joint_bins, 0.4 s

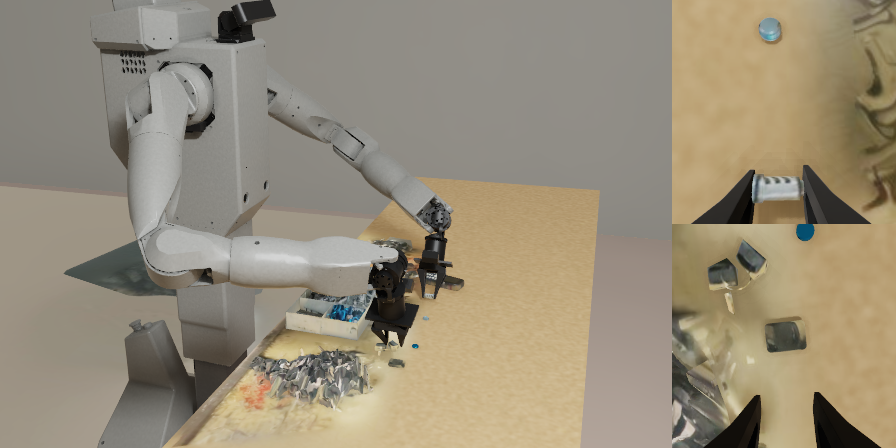R joints -33 -46 41 83 15 -20 80, 601 -275 82, -1 32 -95, 100 -2 -2, 32. L joints 44 41 -68 -80 14 24 53, 591 109 22, 3 -53 -85, -100 -10 2, 28. Camera 973 -1651 874, -33 88 -34, 94 35 0

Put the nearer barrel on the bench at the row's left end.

128 128 128 128 128 128 128 93 127 126 127 133 127 124 127 49
